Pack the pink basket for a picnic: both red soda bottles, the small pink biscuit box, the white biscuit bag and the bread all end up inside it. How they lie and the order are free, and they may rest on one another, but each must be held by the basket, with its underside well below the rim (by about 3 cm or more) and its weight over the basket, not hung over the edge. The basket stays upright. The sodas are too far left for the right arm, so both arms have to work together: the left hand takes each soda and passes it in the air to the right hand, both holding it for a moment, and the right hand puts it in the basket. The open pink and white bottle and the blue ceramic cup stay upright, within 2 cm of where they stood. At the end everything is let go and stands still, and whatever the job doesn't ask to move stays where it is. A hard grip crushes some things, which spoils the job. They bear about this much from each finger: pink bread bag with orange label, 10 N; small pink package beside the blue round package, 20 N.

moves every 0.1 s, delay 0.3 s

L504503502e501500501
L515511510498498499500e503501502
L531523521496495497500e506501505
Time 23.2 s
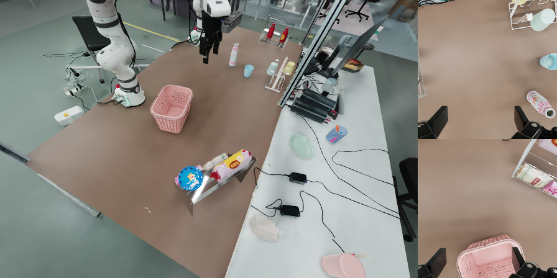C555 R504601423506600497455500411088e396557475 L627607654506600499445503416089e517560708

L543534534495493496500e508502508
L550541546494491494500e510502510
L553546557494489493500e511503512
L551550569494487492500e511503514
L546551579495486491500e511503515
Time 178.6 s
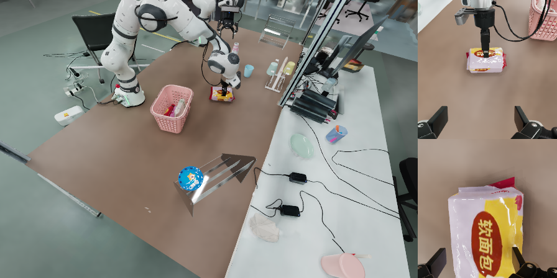C555 R536706506500593538500538407088e435580481 L537646575499579439400500501089e520560724

L499498500
L500498500
L501498500
hold
hold
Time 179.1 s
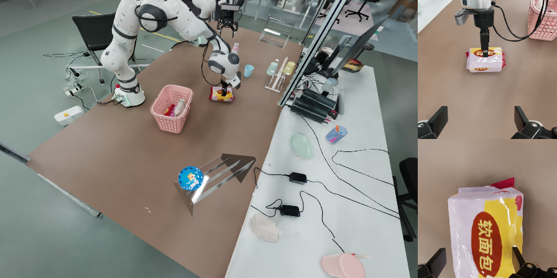C555 R536706506500593538500538407088e436581481 L537645577499579439400500501089e521560726

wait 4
R500495496505500500500 L500508491
R499490492510500500500 L500517482
R499488487513500500500 L500524472
R499491487512500500500 L499524470
R500495493511500500500 L501522473
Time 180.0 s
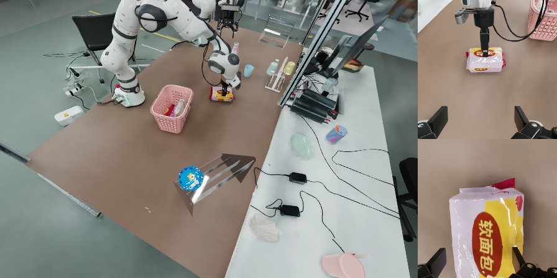C555 R536705506500591542500542409088e436581480 L537646575499579439400500501089e521560724

R500497492511500500500 L503522474
R500497488511500500500 L503523473
R499497486511499500500 L502524471
R500498492507499500500 L501516479
R500500493507500500500 L504517481
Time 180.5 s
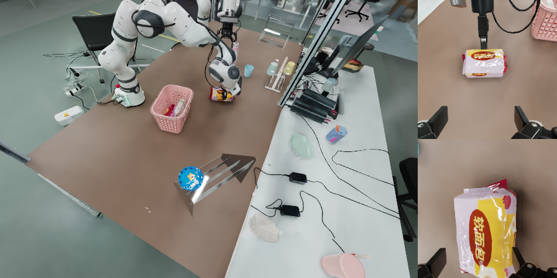C555 R536702499500580559499559420088e436583471 L536658562499579439400500501089e521562705

R500501492509500499500 L504520479
R499502485511500499500 L499527472
R499501488508500500500 L501518479
R500501494507499500500 L505516483
R501502496507499500500 L504519482
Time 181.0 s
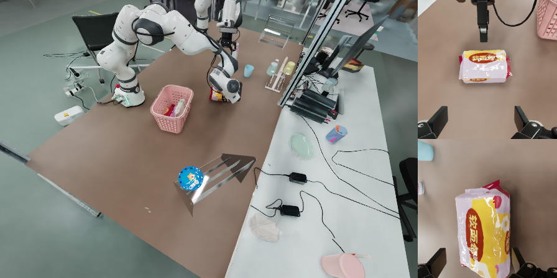C555 R536702493501570571499571430088e438587464 L536670551499579439400499502089e524568691

R500506489509500500500 L499528476
R499503489507500500500 L501520481
R500502495504500500500 L504517485
R501504499503499500500 L503520484
R500508497503500500500 L500530479
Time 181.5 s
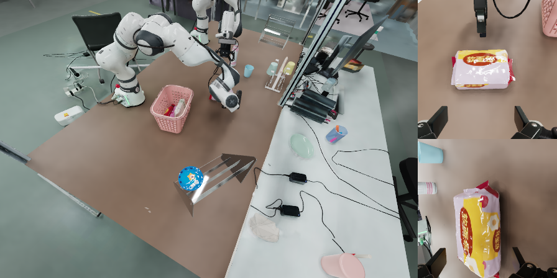C555 R535705488501560580499580440088e440595456 L536683542498579439400499502089e527577679

R500506496 L501520484
R500502497 L504516487
R500502500 L503519488
R499507499 L500530484
R499508498 L500532482
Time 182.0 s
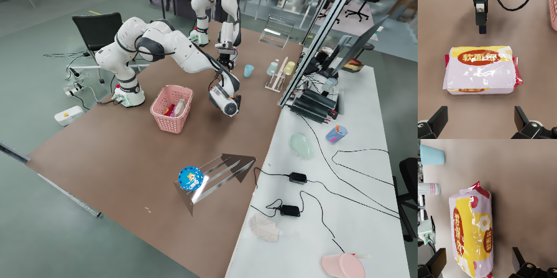C555 R536708486501556583500583444088e442599453 L536695535498579439400499502089e528587668

R500506499 L504528484
R500503500 L503520487
R499503500 L501518487
R499504500 L502516487
R499504500 L502512486
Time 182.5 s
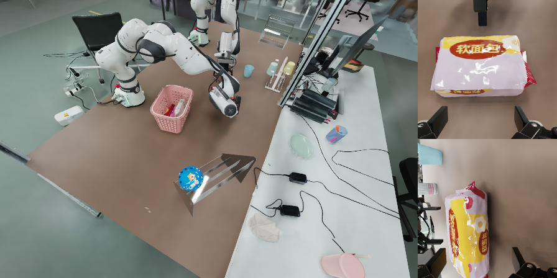C555 R536711486501556583499583444088e443601453 L536710529499580439400499501089e528598660

R500504500 L501507485
R500503501 L502499484
R500502502 L502497484
R499502503 L501497484
R499502503 L500498484
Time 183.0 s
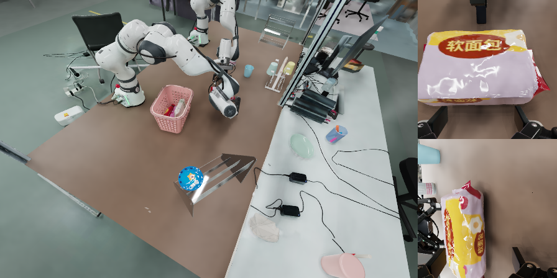C555 R536713486501556583499583444088e443602453 L536718523499579439400499501089e528606655

R499502502 L501498485
R500501502 L501498487
L500497490
R500500502 L500497491
R500501502 L500497491
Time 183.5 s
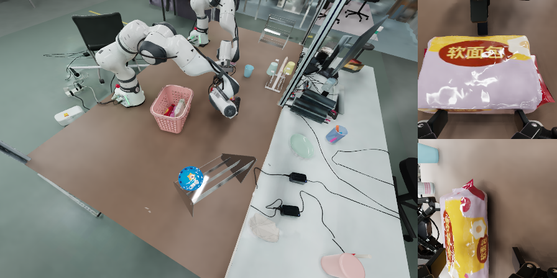C555 R535714487501556583500583444088e444602453 L537718517499579439400500501089e527611653

R500501502 L500498491
R500501502 L501497492
R499501502 L501497492
R499501502 L500497494
L500498496
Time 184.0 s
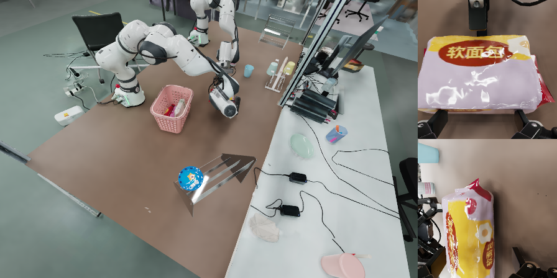C555 R536714488501556583500583444088e444602453 L536718513499579439400500501089e526614652

L500497498
L501497498
L501497498
L500497498
L500497498
L500497498
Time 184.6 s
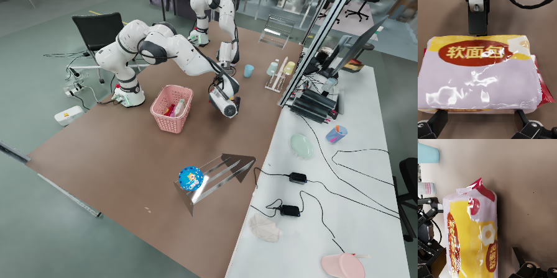C555 R536714488501556583500583444088e444602453 L537718512499579439400500501089e526615651

L501497498
L501497498
L500497498
L500498499
L500498499
L500498499
L500498499
L500498499
L500498499
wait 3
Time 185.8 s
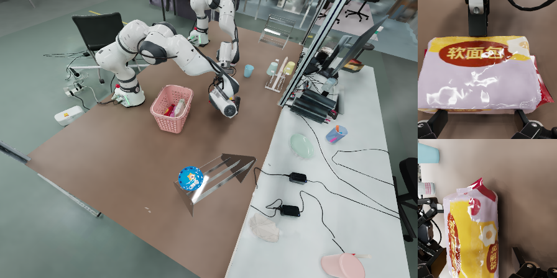C555 R536714488501556583500583444088e444602453 L536717512499579439400500501089e526615651

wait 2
R499501505
R499501511
R500501514
R501501512
R501501508
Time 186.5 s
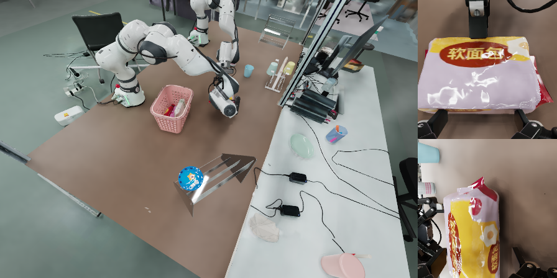C555 R535714489501556583500583444088e444602454 L537717512499579439400500501089e526615651

R500500500
hold
R500500497
R500500498
hold
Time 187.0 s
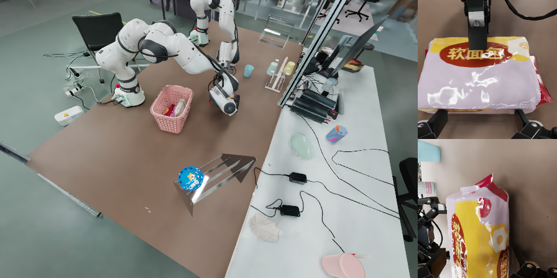C555 R535714493501556583500583444088e444601455 L537717512499579439400500501089e526615651

hold
R500499498
R500498498
R500498501
R500498504
R500498506
R500498506
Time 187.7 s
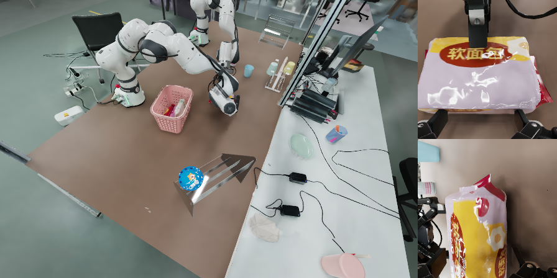C555 R535714492501556583499583444088e444601455 L537717512499579439400500501089e526615651

R500498506
R501498506
R501498506
R501498505
R501498505
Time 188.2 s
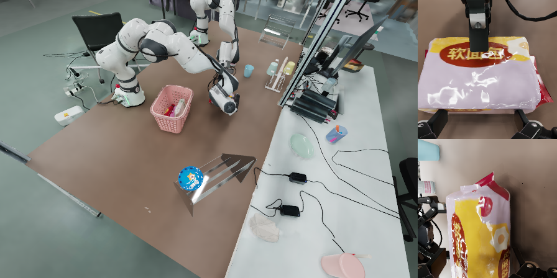C555 R535714494501556583500583444088e444601455 L537717512499579439400500501089e526615651

R501498504
R501498503
R501498502
R501498502
R501498502
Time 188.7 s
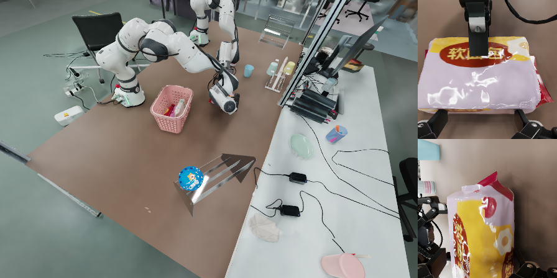C555 R535714495501556583500583444088e444600456 L537717512499579439400500501089e526615651

R500498501
hold
hold
hold
R500496502501499500500
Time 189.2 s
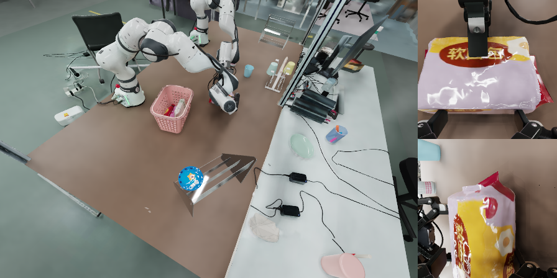C555 R535714496501556583500583444088e444600456 L537717512499579439400500501089e526615651

R501493503
R501491503
R500491502
R499491501
R499490500
R499489499
R499490499 L500500500
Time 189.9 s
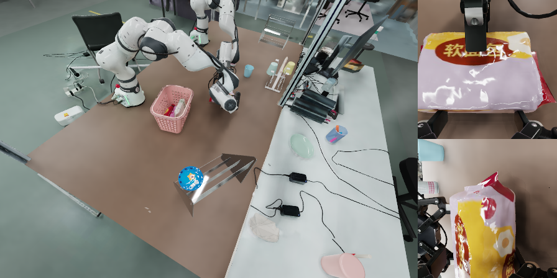C555 R536711496501556583500583444088e443599456 L537717512499579439400500501089e526615651

R499491498 L500501500
R499491498
R499491497 L500502500
R498491497 L500503500
R498495498 L500503500
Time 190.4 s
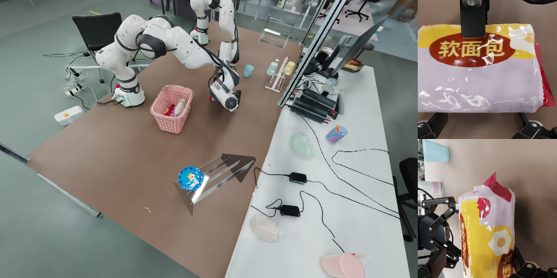C555 R536706496501556583500583444088e442596457 L537717512499579439400500501089e526615651

R499495499 L501502500
R499495500 L501502500
R499495500 L501502500
R499494500 L500504499
R499494500 L501505499
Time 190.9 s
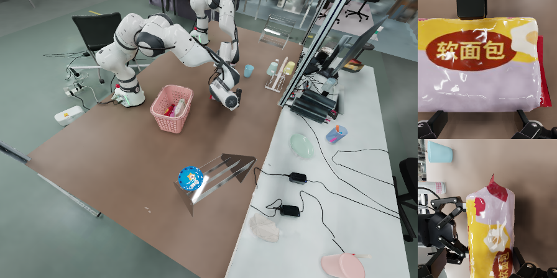C555 R536703495501556583500583444088e441595457 L536718512499579439400500501089e526615651

R499495500 L501504499
R499498500
hold
hold
hold
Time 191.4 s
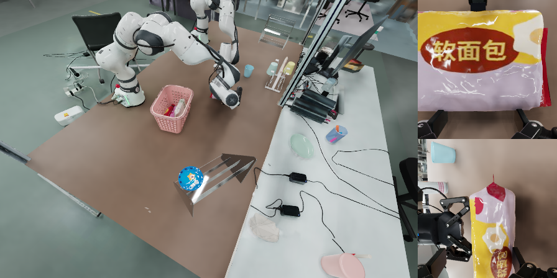C555 R536700495501556583500583444088e440593457 L537719512499579439400500501089e526616651

hold
R500498501 L500501500
R500495501 L500503500
R500494502 L500504500
R499494502 L500504499
R499496502 L500504499
R499496502 L500504500
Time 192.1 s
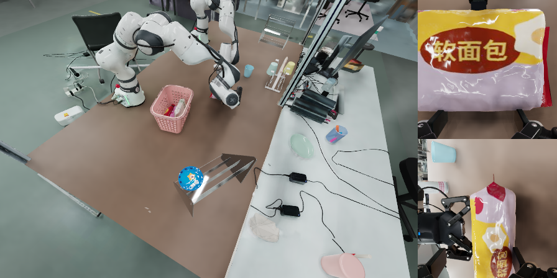C555 R536699495500556583500583444088e440593457 L537720512499579439400500501089e526617651

R499495503 L500504500
R499495503 L500503500
R500496503 L499503500
R500497503 L499503500
R500498502 L500502500
